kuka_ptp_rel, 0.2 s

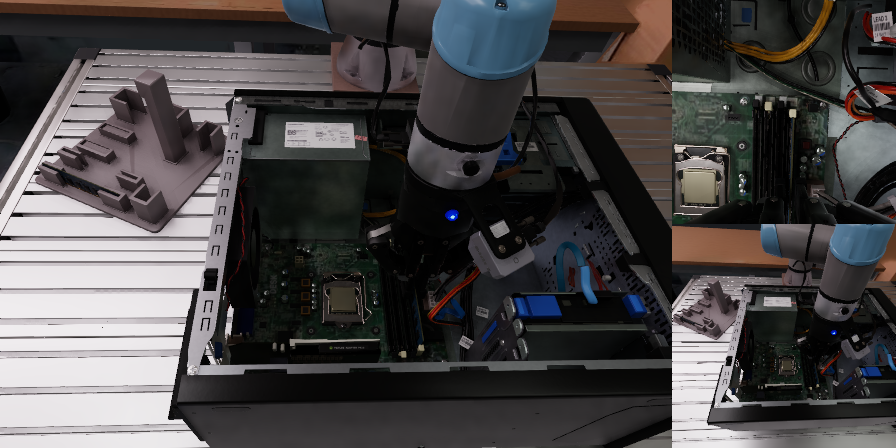R joints 72 -81 128 -144 -88 -18, 484 -6 49, 13 -1 -99, 0 100 -1, 12. Camera 742 -130 493, -61 6 -79, 4 100 5

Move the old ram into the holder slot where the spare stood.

PTP_REL {A1 0.00, A2 -0.85, A3 -0.37, A4 1.22, A5 0.00, A6 0.00}
GRIP(12.3)
